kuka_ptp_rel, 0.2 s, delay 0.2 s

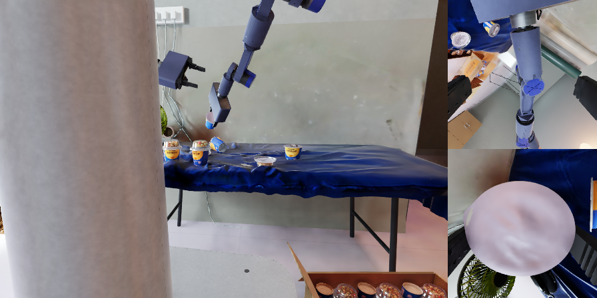R joints -10 111 92 -20 15 13 48, 685 51 152, 63 41 -67, -57 -35 -75, 71. L joints 6 106 -97 -58 -56 85 -46, 538 75 319, 6 -96 -28, 63 -18 75, 81. Camera -411 -202 217, 97 18 -18, 18 -98 0

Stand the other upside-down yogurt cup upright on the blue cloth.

R: PTP_REL {A1 -0.73, A2 -0.48, A3 -0.97, A4 0.01, A5 2.47, A6 -0.59, A7 -1.58}
R: GRIP(67.3)
L: GRIP(82.0)
